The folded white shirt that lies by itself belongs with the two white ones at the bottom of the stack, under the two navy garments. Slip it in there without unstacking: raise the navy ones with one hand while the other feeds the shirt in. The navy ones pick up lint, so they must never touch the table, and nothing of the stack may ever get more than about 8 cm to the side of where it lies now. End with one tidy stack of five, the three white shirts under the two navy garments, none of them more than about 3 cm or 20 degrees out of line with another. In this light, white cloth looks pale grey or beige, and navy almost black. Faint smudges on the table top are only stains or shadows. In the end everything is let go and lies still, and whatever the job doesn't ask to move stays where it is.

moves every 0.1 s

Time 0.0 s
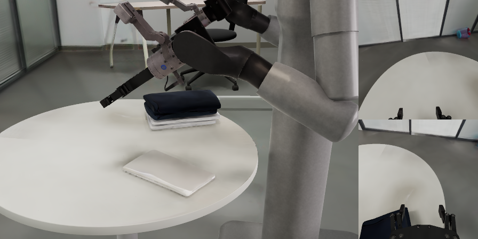C522 R479584602420560505504496600071e606574601 L458585494425558531536497593070e575575445

R502503501497499499500 L506502506502500498500
R505505502494498498500 L511504512504500496500
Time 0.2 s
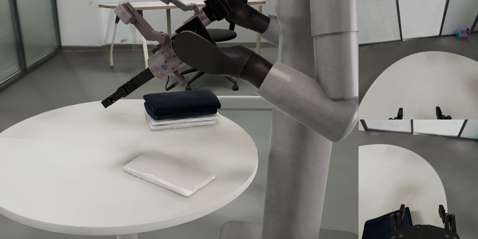C522 R480585601420560502503500600071e606573601 L460585495426559532536494593070e576576446

R508509507492497496500 L519507520508500494500
R510512508490496495500 L523508525510501492500
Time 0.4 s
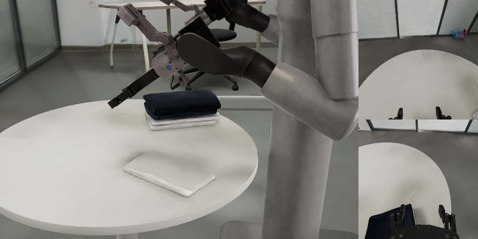C522 R482587602422562495499507600071e607573603 L464587500429561536536487593070e578576449

R509511510491497496500e507490520 L522508523508501492500e511502511
R510511510491497495500e508489522 L521507523508500493500e511501510
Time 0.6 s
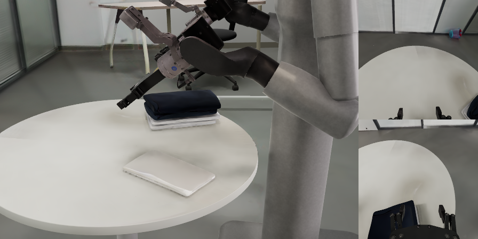C522 R483589603424564488497515599071e609571607 L468588504432562539535480592070e581577452

R511512510490496495500 L524509526509500492500
R510512509490497495500 L525509526509501491500
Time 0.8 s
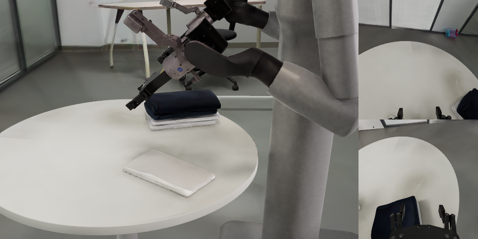C522 R485590604426565482495521598071e610569610 L472590508435563542533474591070e583577455

R510512510490497495500 L524508525509501492500e513499509
R510512509489496495500e506483525 L525509526510500492500e514498505
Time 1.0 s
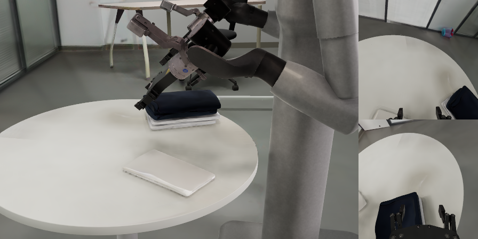C522 R487593605429565473492532595071e611567614 L478592514440564548532464588070e586577458

R509512510490497495500e506481527 L524510524509500492500
R510514510491497495500 L524509525509501492500
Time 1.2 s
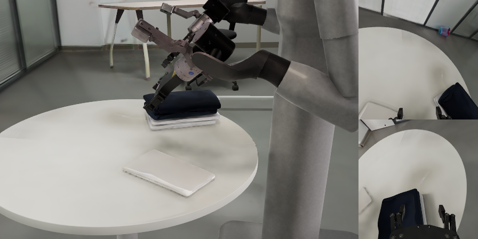C522 R489595606432565466491539592071e612563619 L483594519444564552529456585070e590577460

R511514507490496495500 L525508526509501491500
R511512508490496495500 L524508525509501491500e511497500
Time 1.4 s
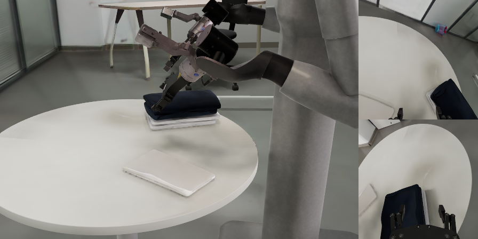C522 R492597607435564458489546588071e612560622 L488595524449564557527449582070e593576462

R510511509490496495500e500479524 L524508526509500492500e510496493
R510513508489496495500e498477525 L525512524508500492500
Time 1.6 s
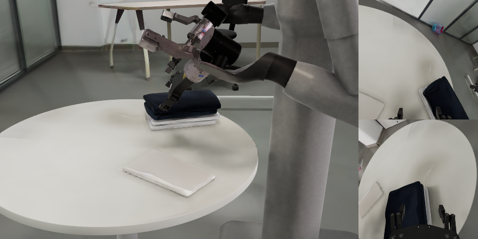C522 R493599608438561451488554583071e612557627 L492596529452563561524443578070e595575461

R511514509491496495500 L526511525509501491500
R510513508491496495500 L525510525509501491500
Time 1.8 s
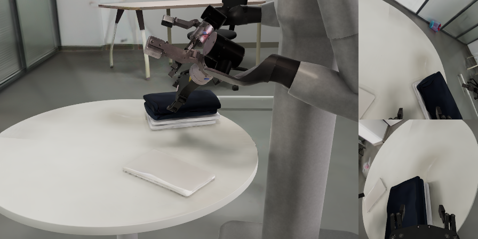C522 R496602609442560445487561579071e611553630 L497598534456562565520437575070e598575462

R509512508489496495500 L525510526510501491500e508496490
R508511508490497495500 L525509526509501491500e504497483
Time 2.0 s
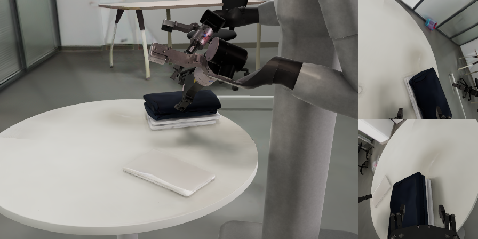C522 R498604611446556438487567573071e609551633 L502599539460559570516429569070e599574462

R509512507489496495500e485487513 L525514523507501491500
R509512505488495495500e482488512 L524512525510501491500
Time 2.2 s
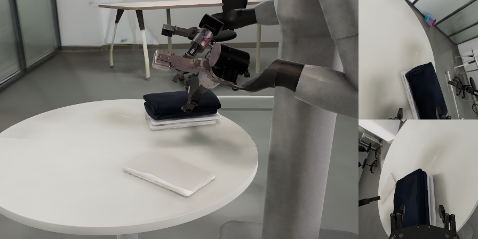C522 R500606611449552431487574566071e606549635 L507602544464558573512425565070e600573460

R508513507491496495500 L520510521509501492500e502498490
R504513501490496495500 L512512516509500491500e493501486
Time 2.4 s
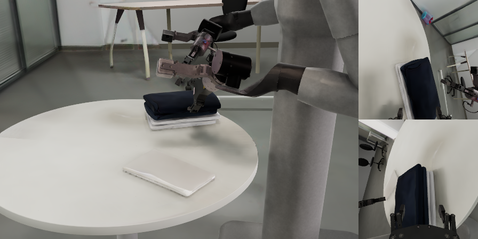C522 R502608612454548426487579560071e602548636 L510603548468554578507419559070e600573459

R503513497489496495500 L507516513509501491500
R501511496491497496500 L503513509507501493500
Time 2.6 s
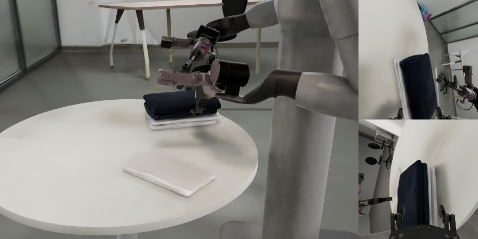C522 R503611611457544421489584553071e598549636 L512606551472551581502416554070e599574457

R499509496492497497500 L499511506506500494500e488503491
R499508495492497497500 L497508506506500495500e486503488
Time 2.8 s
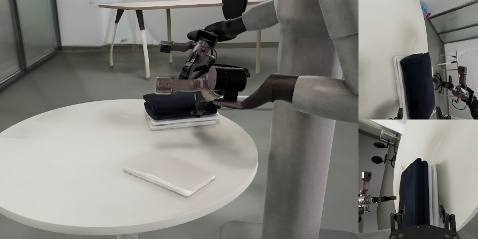C522 R503613610460540417489587547071e594550636 L512608552473548583498413550070e597574456

R499508495493498498500e479499499 L499510504504501496500
R499507496494498498500e482497500 L499507504505501496500
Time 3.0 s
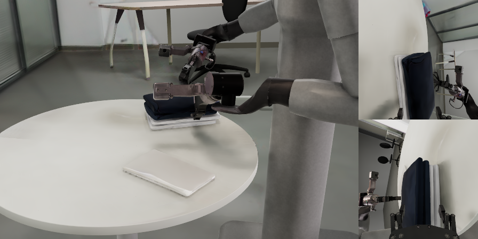C522 R503614609462536415490590542071e590550635 L512609553476546585496412547070e595575455

R501507498496498497500 L499507503504500496500
R499505497496498498500 L498507502503500496500
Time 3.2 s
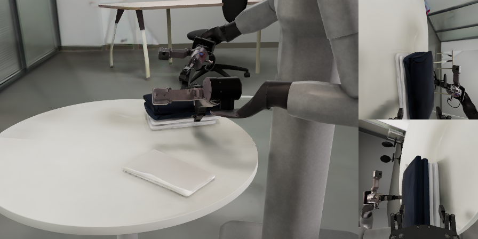C522 R503615609463534414491591540071e587550635 L512611553477545586494411545070e594575455

R500506495495498498500 L499505503504500496500e490502493
R501507497497498498500 L498504503504500497500e489501490
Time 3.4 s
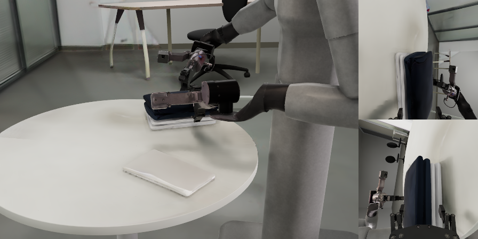C522 R503616607464530412491593535071e582548636 L511611554478543588490410541070e592575454

R503506501 L500504501
R502502502
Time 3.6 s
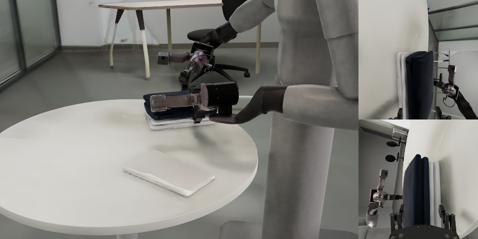C522 R503617607465530411492593535071e580545637 L511612554479542588490409541070e591575453

hold
hold
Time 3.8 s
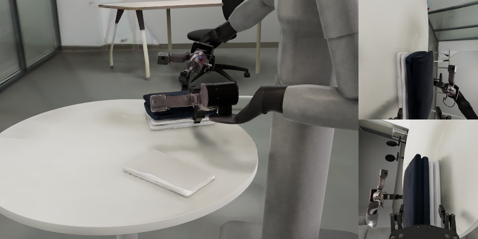C522 R503617607465530411492593535071e579545637 L511612554479542588490409541070e591575453

hold
hold
